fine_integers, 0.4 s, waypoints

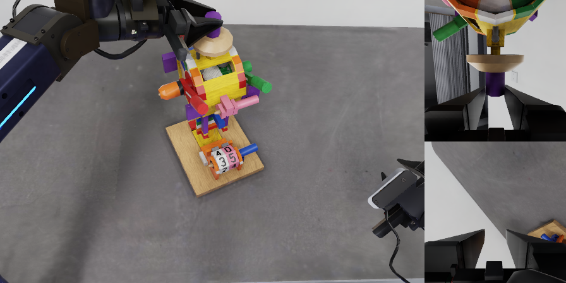R 234 -312 232, 82 0 -57, -46 60 -66, 30. L 420 -6 375, 38 -89 -25, 92 39 -1, 24. Camera 8 -2 700, 51 -2 -86, 0 -100 2
23445,-31162,23171,-9982,19957,-5258,2953,42036,-576,37453,10455,15944,-8205,2396

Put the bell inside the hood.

23437,-31185,23152,-9983,19960,-5258,3072,42020,-473,36234,10466,15808,-8233,0
